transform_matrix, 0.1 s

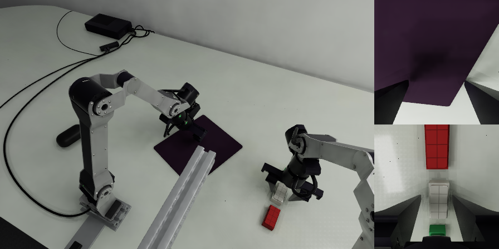R 277 -169 23, -8 0 -100, 9 100 -1, 52. L 375 185 16, 39 -17 -90, 27 96 -6, 88. Camera -106 -38 718, 56 28 -78, 45 -89 0
right matrix: -0.993 0.094 -0.077 0.277 0.095 0.996 0.000 -0.169 0.076 -0.007 -0.997 0.023; gripper: 0.052
left matrix: -0.880 0.266 0.393 0.375 0.217 0.962 -0.166 0.185 -0.423 -0.061 -0.904 0.016; gripper: 0.088

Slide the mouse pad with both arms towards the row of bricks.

right matrix: -1.000 -0.026 -0.005 0.283 -0.027 0.999 0.039 -0.152 0.004 0.039 -0.999 0.071; gripper: 0.054
left matrix: -0.883 0.263 0.389 0.374 0.213 0.963 -0.167 0.183 -0.418 -0.065 -0.906 0.015
